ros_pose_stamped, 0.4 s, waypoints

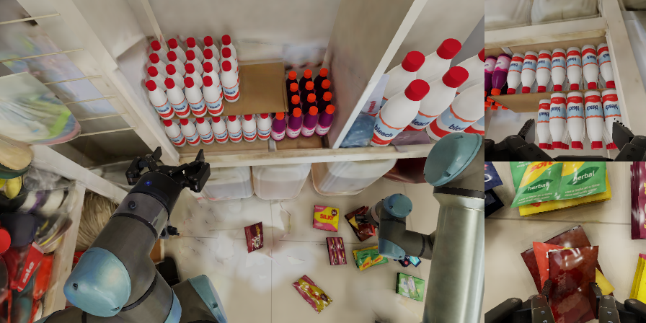R 411 -293 63, 0 0 -100, -12 99 0, 44. L 375 307 731, 84 0 -54, -1 100 -1, 88. Camera 166 111 1253, 36 11 -93, 13 -99 -7
right_pose: {position: {x: 0.4110, y: -0.2934, z: 0.0632}, orientation: {x: -0.061, y: 0.998, z: -0.002, w: 0.000}}
right_gripper: {position: 0.0438}
left_pose: {position: {x: 0.3747, y: 0.3068, z: 0.7306}, orientation: {x: -0.004, y: 0.877, z: -0.001, w: 0.480}}
left_gripper: {position: 0.0876}

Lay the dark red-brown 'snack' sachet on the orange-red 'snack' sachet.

right_pose: {position: {x: 0.4092, y: -0.2926, z: 0.0635}, orientation: {x: -0.061, y: 0.998, z: -0.002, w: 0.001}}
right_gripper: {position: 0.0713}
